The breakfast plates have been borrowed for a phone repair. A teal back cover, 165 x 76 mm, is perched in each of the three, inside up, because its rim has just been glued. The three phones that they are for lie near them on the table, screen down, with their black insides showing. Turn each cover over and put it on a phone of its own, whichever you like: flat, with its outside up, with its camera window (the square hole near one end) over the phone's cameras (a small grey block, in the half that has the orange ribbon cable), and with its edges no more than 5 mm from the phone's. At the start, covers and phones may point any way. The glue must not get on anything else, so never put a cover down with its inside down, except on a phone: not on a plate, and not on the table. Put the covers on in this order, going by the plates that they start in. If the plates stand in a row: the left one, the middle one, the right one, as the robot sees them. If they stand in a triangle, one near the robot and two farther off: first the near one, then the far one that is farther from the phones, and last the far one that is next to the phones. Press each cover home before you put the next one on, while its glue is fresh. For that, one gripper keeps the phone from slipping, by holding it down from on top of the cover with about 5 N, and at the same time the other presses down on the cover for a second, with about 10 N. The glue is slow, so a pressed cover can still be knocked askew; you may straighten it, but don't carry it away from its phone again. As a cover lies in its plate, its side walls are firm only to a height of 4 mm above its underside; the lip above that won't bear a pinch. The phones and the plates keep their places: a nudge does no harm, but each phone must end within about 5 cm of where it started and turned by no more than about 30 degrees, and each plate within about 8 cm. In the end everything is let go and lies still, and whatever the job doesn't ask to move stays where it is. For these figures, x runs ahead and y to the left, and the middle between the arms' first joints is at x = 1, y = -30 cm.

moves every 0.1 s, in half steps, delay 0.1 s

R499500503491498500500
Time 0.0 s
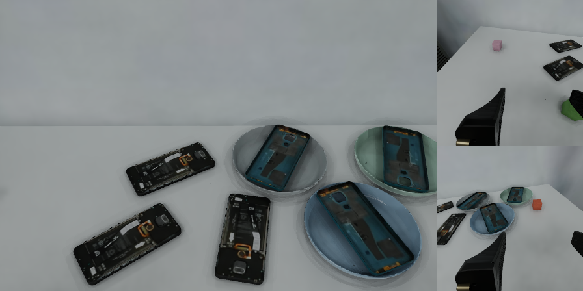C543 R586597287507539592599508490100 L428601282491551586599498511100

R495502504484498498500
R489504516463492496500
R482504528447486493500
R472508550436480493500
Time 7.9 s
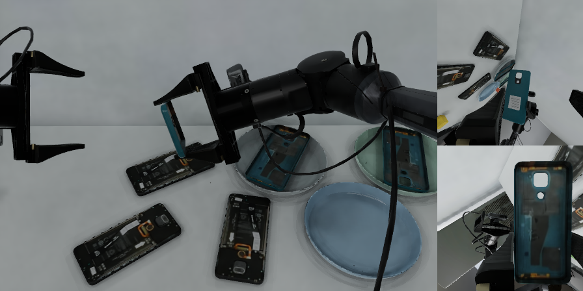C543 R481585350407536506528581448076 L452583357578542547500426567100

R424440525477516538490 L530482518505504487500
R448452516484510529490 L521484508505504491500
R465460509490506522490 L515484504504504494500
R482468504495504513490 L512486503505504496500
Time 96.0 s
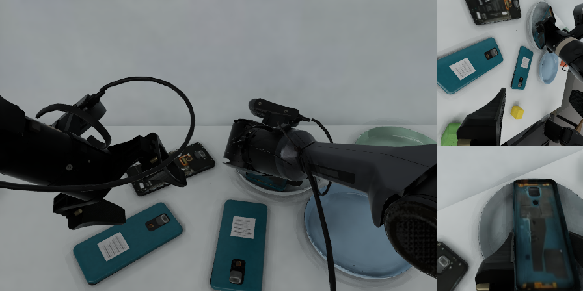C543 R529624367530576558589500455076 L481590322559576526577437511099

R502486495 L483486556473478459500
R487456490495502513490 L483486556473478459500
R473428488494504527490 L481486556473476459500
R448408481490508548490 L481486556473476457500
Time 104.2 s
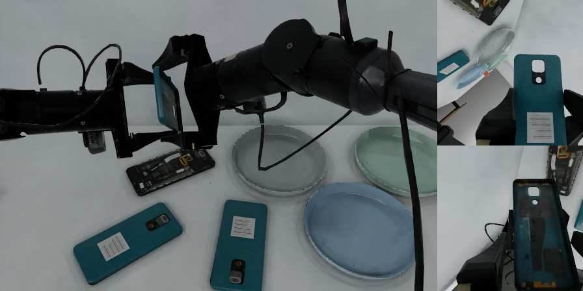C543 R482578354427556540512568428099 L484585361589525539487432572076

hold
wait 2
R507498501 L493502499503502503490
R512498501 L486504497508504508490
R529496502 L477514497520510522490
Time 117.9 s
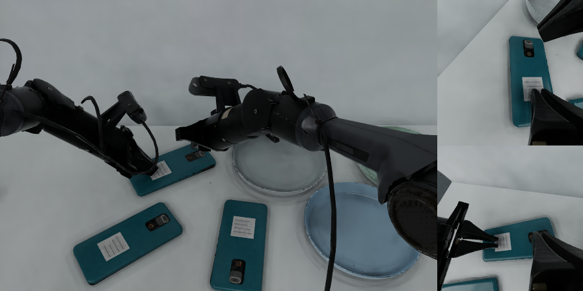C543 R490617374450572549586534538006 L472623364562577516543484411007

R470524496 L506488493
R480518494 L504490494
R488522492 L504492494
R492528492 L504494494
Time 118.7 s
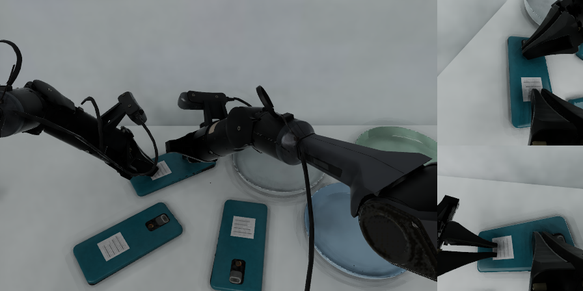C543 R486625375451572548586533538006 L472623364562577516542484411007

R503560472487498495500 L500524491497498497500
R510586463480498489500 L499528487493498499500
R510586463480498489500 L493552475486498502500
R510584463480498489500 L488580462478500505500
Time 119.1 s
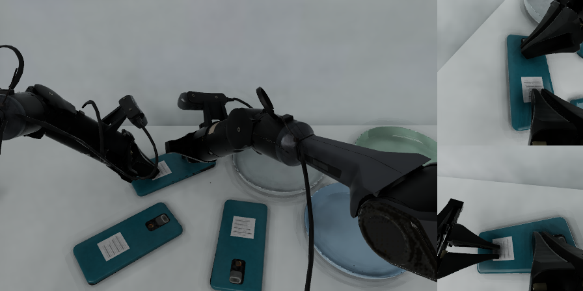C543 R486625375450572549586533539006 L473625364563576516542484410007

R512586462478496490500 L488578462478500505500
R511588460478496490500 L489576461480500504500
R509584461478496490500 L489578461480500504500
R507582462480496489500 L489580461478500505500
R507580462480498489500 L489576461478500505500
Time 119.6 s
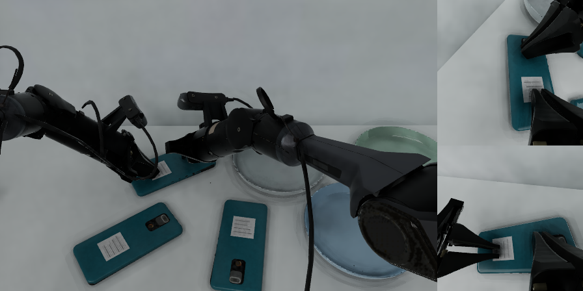C543 R486625375450572549586533539006 L473625364563576516542484411007

R508578464481498491500 L489574461480500504500
R510580463479498492500 L490572463480500504500
R510584463478498490500 L491570465481500506500
R509586461478498490500 L490572463480500504500
R511588460478498490500 L490576463480500504500
R509584461478498490500 L489578461481500506500
R510582463478498490500 L489580461478500505500
R510580463480498489500 L489576461478500505500
R508578464481498491500 L491574460478500505500
R510580463481498491500 L496536480489498500500
R510584463478498490500 L501500497499498498500
R504548474487498495500 L501486497
R498512486493500499500 L502472499499498498500
R496498486494500501500 L497452488
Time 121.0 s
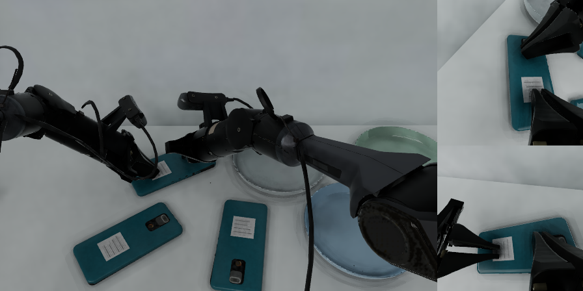C543 R486625375450571549586533539006 L473625364563576516542484411007

R497484488 L495432478
R502464479 L496440480
R508444473 L499458483
R506450480 L499480487
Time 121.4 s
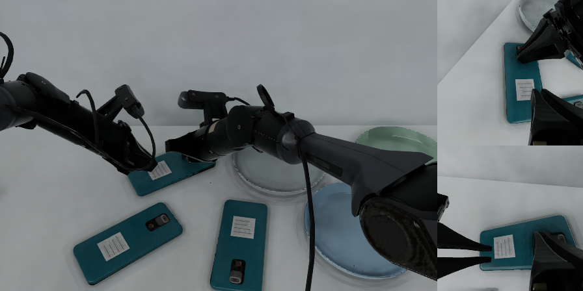C543 R486623374450573547586534538006 L473618362563576517542485410007

R503470486 L497488488
R501492487 L498488490
R501504487 L499486492
R499504487 L499486492
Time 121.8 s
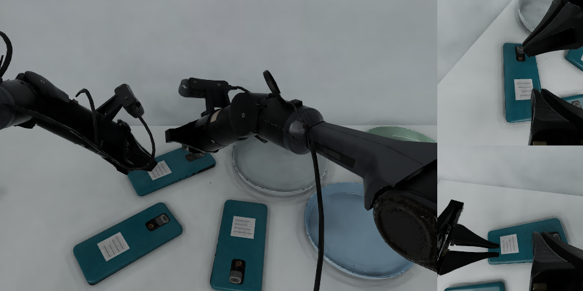C543 R487618373450572548586534538006 L473618362563576516542485410007

R500500489 L499486492
R498498490 L499486492
R498500490 L499486492
R498498490 L499486492
R498498490 L499488494
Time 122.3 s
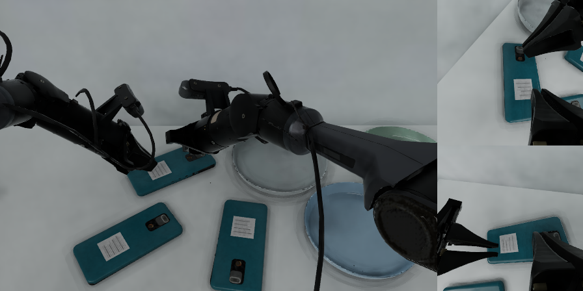C543 R487618373450572548586534538006 L473617362563576516542484411007

R498498490 L498492496
R498498490 L499496498
R498498490
R498498490
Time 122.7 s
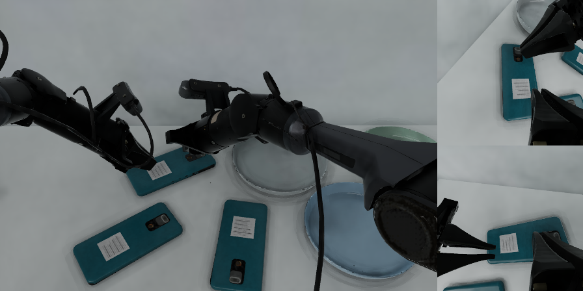C543 R487618373450572548586534538006 L473616361564575516542483411007

R498498490
R499498492
R498500496
hold
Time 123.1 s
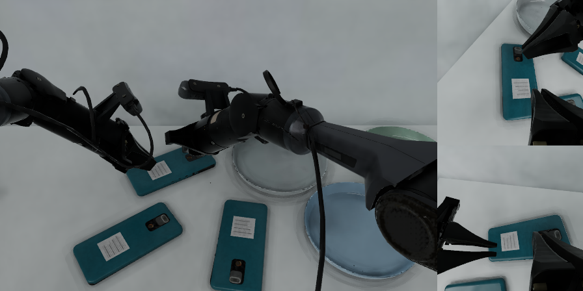C543 R487618372450573547586534538006 L473616361564575516542483411007

hold
R508492488 L495492485
R515486478 L489482470
R540460443503500501540 L477458432500500500540
R560434417503500503540 L467438401502500499540
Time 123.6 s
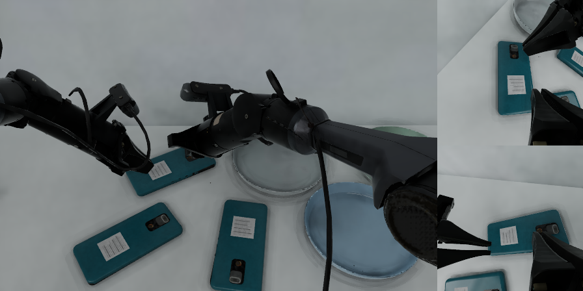C543 R489617369451575545586533538013 L471614357564576515542482411013

R567422409504500505540 L463432392504500498540
R565420415506502504540 L466434397504500498540
R548442440506502504540 L479452426504500498540
R535462461503502503530 L486468449502500499530
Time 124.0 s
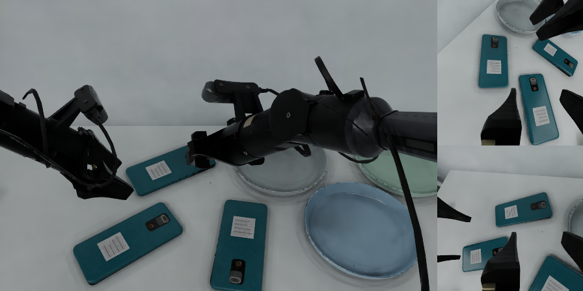C543 R499605353450574546586534539077 L465603340563576516543482411077

R519482483502502504514 L495484474502502499514
R511494495501502502505 L498494490
R506498504
R506498508
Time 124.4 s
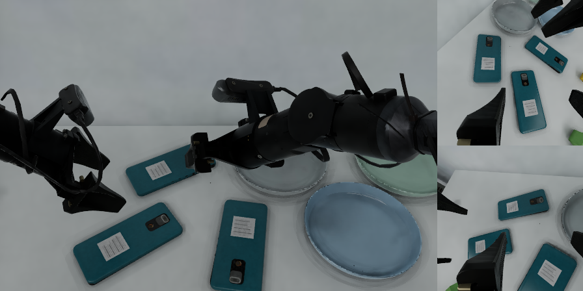C543 R501602349449573546585534540099 L464600335564575516543483411099

R506498508
R506498508
R506498508
R506498508
R506498508
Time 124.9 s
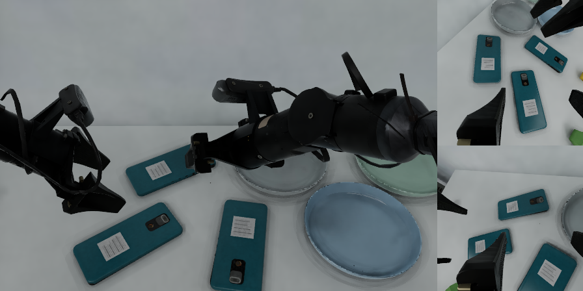C543 R501602349449573546585534540099 L464600335564575516542483411099

R505498507
R502498505
hold
hold
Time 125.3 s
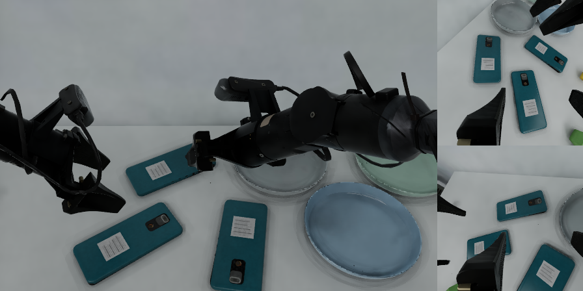C543 R502602350450573547585534539099 L464600335564575516542483411099

hold
hold
hold
hold
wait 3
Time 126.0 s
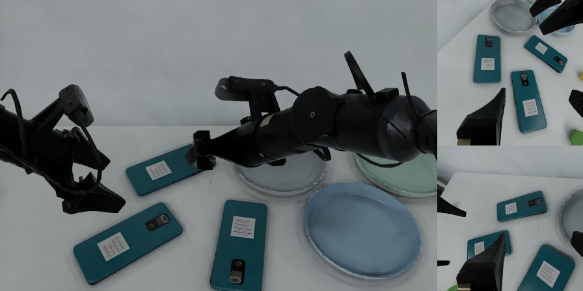C543 R502601350450573547585534539099 L464600335564575516542483411099

hold
hold
hold
hold
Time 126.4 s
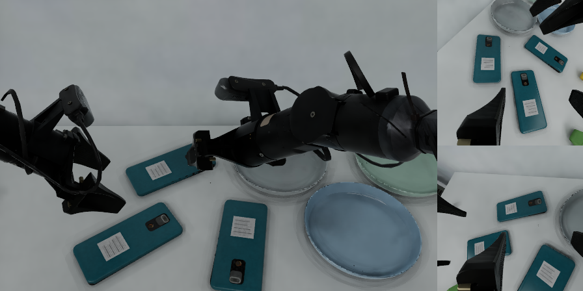C543 R502601350450573547585534539099 L464600335564575516542483411099

done
